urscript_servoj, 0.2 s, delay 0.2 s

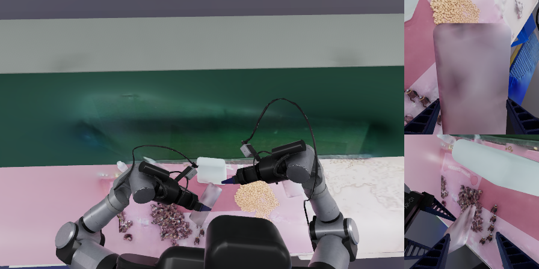R joints -47 -39 13 -109 -89 92 -59, 346 -22 269, 1 74 -68, 42 -62 -66, 56. L joints -24 55 -13 -129 92 77 66, 263 63 217, 0 -72 -69, -47 -61 64, 76. Camera 44 59 1234, 45 3 -89, 8 -100 1
servoj([-0.8193, -0.6721, 0.2201, -1.9064, -1.5556, 1.6065, -1.0371]) # right
rq_move(117) # right
servoj([-0.4232, 0.9595, -0.2345, -2.2539, 1.6111, 1.3471, 1.1478]) # left
rq_move(68) # left

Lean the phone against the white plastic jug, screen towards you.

servoj([-0.7525, -0.6832, 0.2526, -1.9554, -1.6030, 1.5369, -0.4882]) # right
rq_move(165) # right
rq_move(119) # left
